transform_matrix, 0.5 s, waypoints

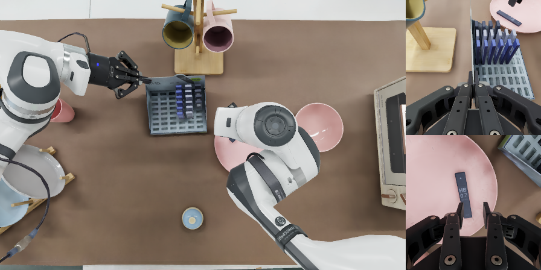R 558 -113 83, 14 2 -99, 77 62 12, 31. L 681 156 129, 1 -77 -64, -100 -1 0, 3. Camera 439 -1 854, 12 0 -99, -1 -100 0
right matrix: -0.616 0.775 0.140 0.558 0.784 0.620 0.022 -0.113 -0.070 0.123 -0.990 0.083; gripper: 0.031
left matrix: 0.006 -1.000 0.006 0.681 -0.636 -0.008 -0.772 0.156 0.772 0.001 -0.636 0.129; gripper: 0.003

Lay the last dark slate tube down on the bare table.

right matrix: -0.717 0.696 0.044 0.556 0.697 0.717 0.002 -0.127 -0.030 0.032 -0.999 0.019
left matrix: 0.010 -1.000 -0.001 0.682 -0.642 -0.006 -0.766 0.160 0.766 0.009 -0.642 0.127; gripper: 0.000
